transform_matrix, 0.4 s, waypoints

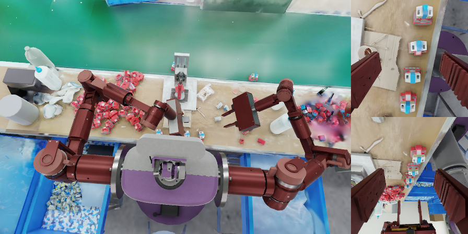R 295 -247 164, -14 58 -80, -98 -17 5, 52. L 258 -35 152, 5 -31 -95, -98 -17 1, 62. Camera -41 -13 1148, 32 1 -95, 8 -100 1
right matrix: 0.112 -0.983 -0.142 0.295 -0.794 -0.175 0.583 -0.247 -0.598 0.048 -0.800 0.164; gripper: 0.052
left matrix: 0.166 -0.985 0.049 0.258 -0.934 -0.173 -0.313 -0.035 0.316 0.007 -0.949 0.152; gripper: 0.062

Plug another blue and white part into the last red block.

right matrix: 0.123 -0.982 -0.143 0.299 -0.799 -0.184 0.573 -0.251 -0.589 0.044 -0.807 0.171
left matrix: 0.166 -0.985 0.050 0.259 -0.936 -0.173 -0.306 -0.031 0.310 0.004 -0.951 0.159; gripper: 0.063
